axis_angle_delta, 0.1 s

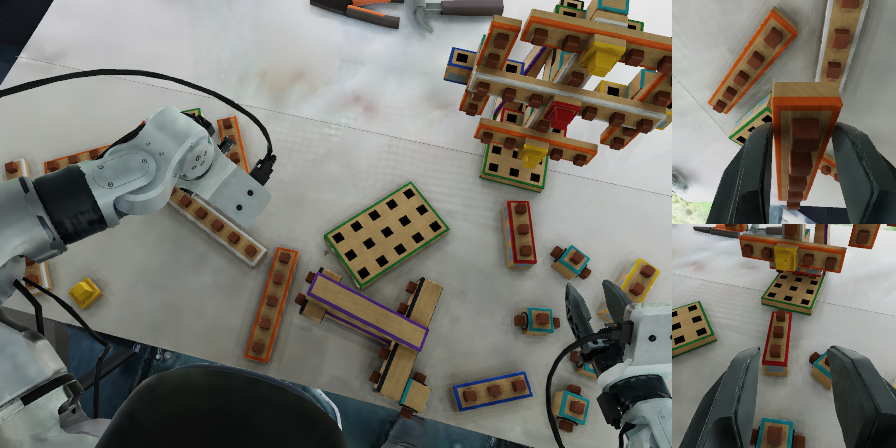R 296 -279 142, 90 29 -32, 30 -95 -1, 39. L 335 198 128, 25 16 -96, -90 40 -17, 31. Camera 90 -33 687, 37 9 -92, 24 -97 0

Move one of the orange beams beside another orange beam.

right position: 0.0 0.0 0.0; rotation: 0.22 -0.94 0.25 0.1; gripper: 3.9
left position: 2.2 -2.7 1.9; rotation: -0.09 -0.26 -0.96 11.3; gripper: 0.0
